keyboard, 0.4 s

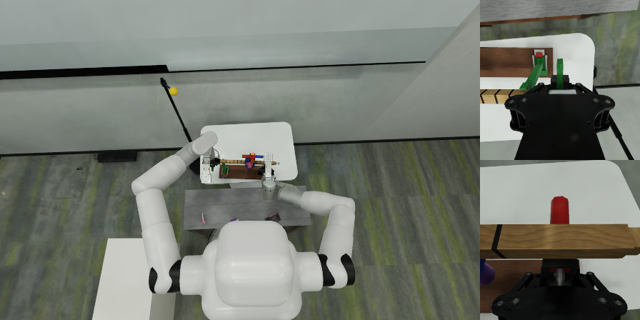R 120 1271 469, 3 71 71, 100 0 -5, 24. L -167 1189 458, 0 100 2, -100 0 3, 8. Camera 1368, -2 93 38, 100 2 0

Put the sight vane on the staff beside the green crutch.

R> s1 x24 L> d7 x8
